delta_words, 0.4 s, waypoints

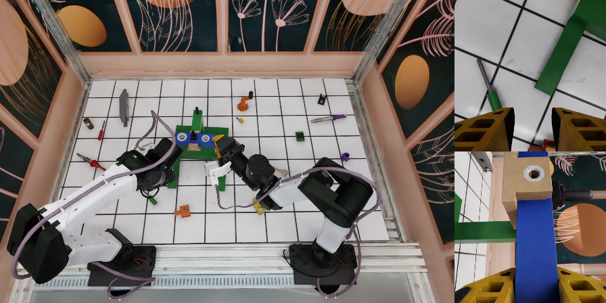R -27 781 480, -67 -1 74, 2 -100 0, 24. L -206 844 387, -11 92 39, 91 -7 41, 29. Camera 967, 1 87 49, 100 -1 0

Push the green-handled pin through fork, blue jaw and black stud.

R right 0 tipaway 0 close 24 L left 30 down 48 near 26 ccw 14 tipleft 2 close 1
